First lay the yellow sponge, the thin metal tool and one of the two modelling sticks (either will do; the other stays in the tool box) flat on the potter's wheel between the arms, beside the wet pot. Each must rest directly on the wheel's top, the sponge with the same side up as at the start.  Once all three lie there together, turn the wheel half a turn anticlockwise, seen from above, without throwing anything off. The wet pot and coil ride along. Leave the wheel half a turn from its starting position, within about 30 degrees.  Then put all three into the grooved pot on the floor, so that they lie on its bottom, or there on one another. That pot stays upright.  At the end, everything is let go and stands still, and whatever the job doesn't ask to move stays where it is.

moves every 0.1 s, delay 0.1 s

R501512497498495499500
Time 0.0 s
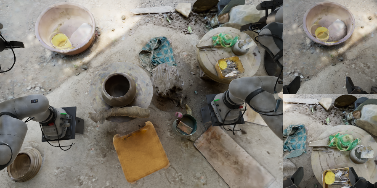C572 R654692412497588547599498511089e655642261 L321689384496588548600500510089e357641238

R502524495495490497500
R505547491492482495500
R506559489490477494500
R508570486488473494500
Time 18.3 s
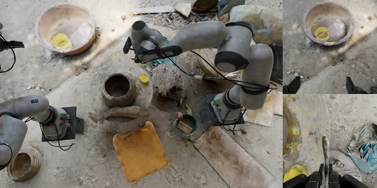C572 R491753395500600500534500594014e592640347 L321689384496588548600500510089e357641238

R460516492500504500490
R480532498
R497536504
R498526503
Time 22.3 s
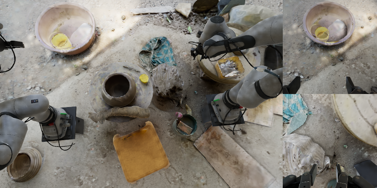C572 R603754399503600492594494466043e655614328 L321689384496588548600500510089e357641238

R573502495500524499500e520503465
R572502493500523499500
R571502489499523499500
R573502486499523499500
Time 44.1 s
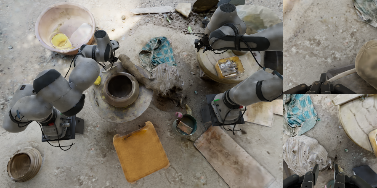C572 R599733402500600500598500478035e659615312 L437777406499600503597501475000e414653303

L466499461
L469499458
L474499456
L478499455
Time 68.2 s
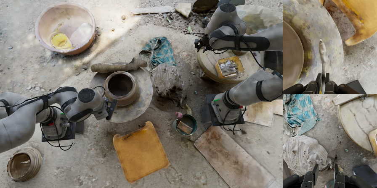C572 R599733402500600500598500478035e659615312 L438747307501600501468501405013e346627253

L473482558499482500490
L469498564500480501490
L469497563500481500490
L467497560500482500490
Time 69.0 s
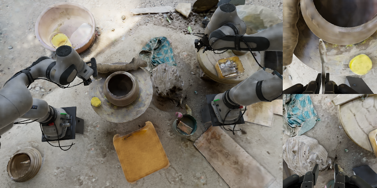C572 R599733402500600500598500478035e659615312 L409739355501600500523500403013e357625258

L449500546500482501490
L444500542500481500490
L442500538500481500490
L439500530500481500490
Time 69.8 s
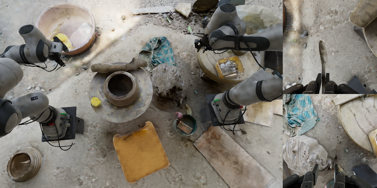C572 R599733402500600500598500478035e659615312 L359739383501600501572500431013e367620275

L431501505500481500490
L430501498500481500490
L431501493500481500490
L432504486499481500490
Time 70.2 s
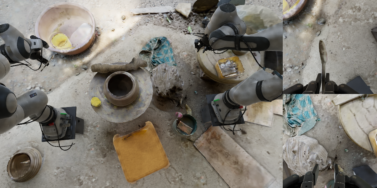C572 R599733402500600500598500478035e659615312 L330739383501600501589500454013e366617284

L433505482499481501490
L435508476499481501490
L437510473500482500490
L440513466500482500490
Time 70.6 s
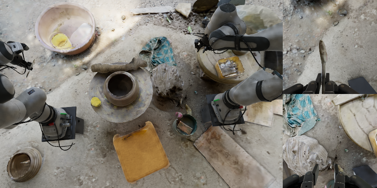C572 R599733402500600500598500478035e659615312 L302742375500600500598500482013e363616291

L442514463500482500490
L446516459500481500490
L448517457500481500490
L451520452499481500490
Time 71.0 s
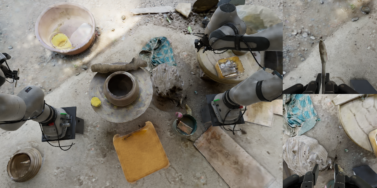C572 R599733402500600500598500478035e659615312 L279747358501600501599499510013e356614297

L454520450499481500490
L459522447499482500490
L461522446500482501490
L466524443500481501490
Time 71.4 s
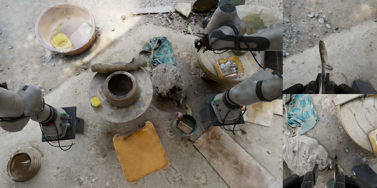C572 R599733402500600500598500478035e659615312 L261756336500600501593499538013e344613301

L468524442499481500490
L473525439499482499490
L474525439499482500490
L480526437500481500490
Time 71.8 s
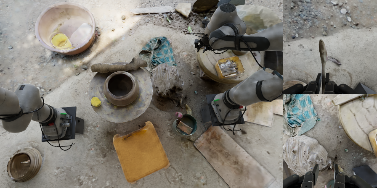C572 R599733402500600500598500478035e659615312 L249765311500600501578499562013e329615300

L484527437500481500490
L488528436500481500490
L490528436499482500490
L495529436499482500490
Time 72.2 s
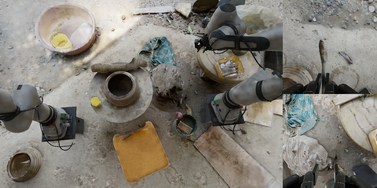C572 R599733402500600500598500478035e659615312 L244776284500600501557500582013e314619295

L497529435500482500490
L503529436500481500490e466521483
L507529436500481500490e468523480
L511530439500482500490
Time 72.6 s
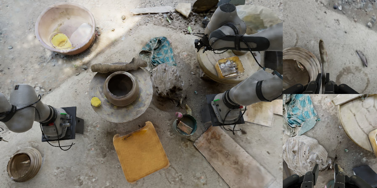C572 R599733402500600500598500478035e659615312 L244786260500600500534500594013e302625288

L514531438500482500490
L516531436500482500490
L515530439500482500490
L513528446500484500490
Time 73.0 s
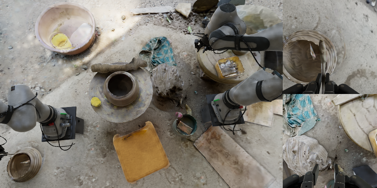C572 R599733402500600500598500478035e659615312 L252799231500600500503500600013e292636274

L512525451500486500490
L507518467500490500490
L505512478500493500490
L501506492
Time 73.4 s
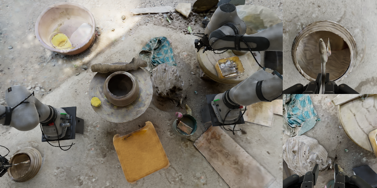C572 R599733402500600500598500478035e659615312 L257808214500600500485500599013e289645263

L501503497
hold
hold
L501501499
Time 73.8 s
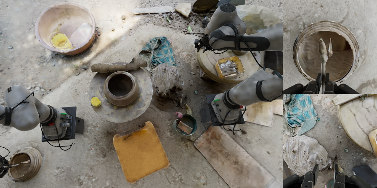C572 R599733402500600500598500478035e659615312 L257809212499600500483500599013e289647261

L501501499
L501501499
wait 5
L498513495
L495525491
L493542488
L492547489
L494549494
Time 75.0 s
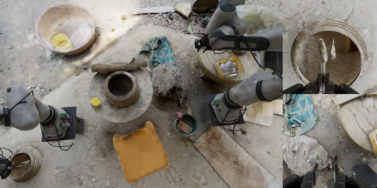C572 R599733402500600500598500478035e659615312 L256821209501600500483500599013e285657256

L496549497
L497549500
L497550499
L497543498
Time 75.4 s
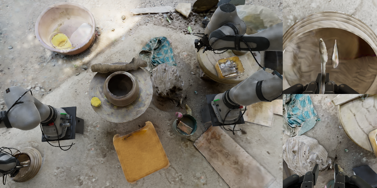C572 R599733402500600500598500478035e659615312 L256841208501600500483500599013e281675250

L497536498
L497525499
L497521500
L498515500
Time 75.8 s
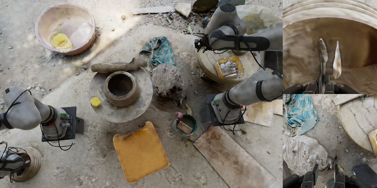C572 R599733402500600500598500478035e659615312 L255854208500600500483500599013e280688247

L498511499
L498504499500500501514
L498501500501500501514
L499500501501500501514
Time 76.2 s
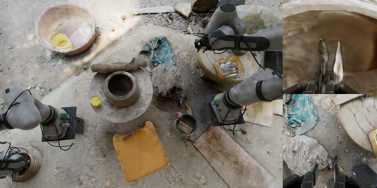C572 R599733402500600500598500478035e659615312 L255859208500600500483500599017e280692247

L499500500500500500505
hold
hold
hold
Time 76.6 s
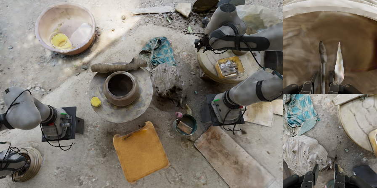C572 R599733402500600500598500478035e659615312 L255859208500600500484500599027e280692247

hold
hold
hold
L500490501
L500481501
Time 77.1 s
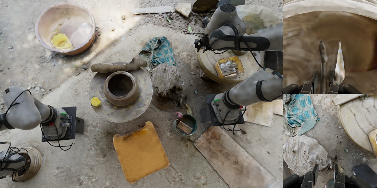C572 R599733402500600500598500478035e659615312 L255859208500600500483500599027e280691247

L500460501
L501447501
L503434502
L503429503
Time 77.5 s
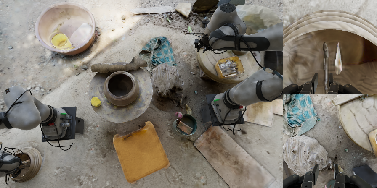C572 R599733402500600500598500478035e659615312 L254842207499600499483500599027e281677249

L502428508
L500429512
L496439531500506499500
L492449546500513499500
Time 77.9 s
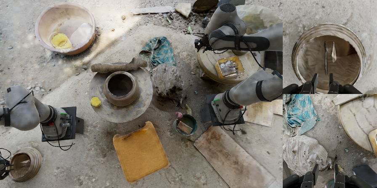C572 R599733402500600500598500478035e659615312 L253814211499600500485500599027e286652260

L489462560500516499508
L489469561500515499508
L489471562500515499510
L488470562499515499500
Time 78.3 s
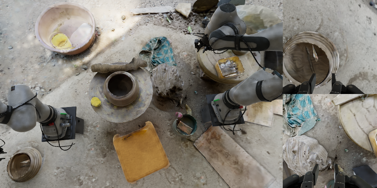C572 R599733402500600500598500478035e659615312 L247798234500600500508500600035e291636276

L490469563499515499506
L493470563500515499500
L498471562500515499507
L501471562499515499500
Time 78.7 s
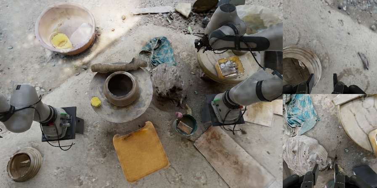C572 R599733402500600500598500478035e659615312 L242786261501600500531500595042e300626291

L505472564499515499507
L507473565500515499500
L511473562500515499508
L513473563500515499500
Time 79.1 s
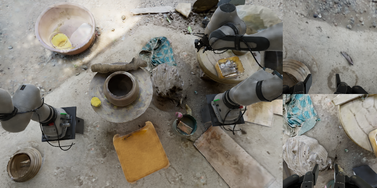C572 R599733402500600500598500478035e659615312 L243774288502600499553500585051e314619298

L517474564499515500507
L520475563499515500500
L525476561499515499508
L528475560500515499500
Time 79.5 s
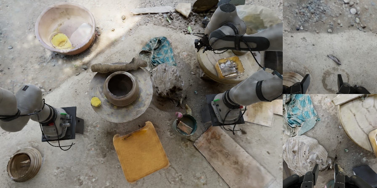C572 R599733402500600500598500478035e659615312 L249764315502600497571500570059e328615300

L532476559500515499507
L535477557500515499500
L539479555500516499508
L541479554500515500500
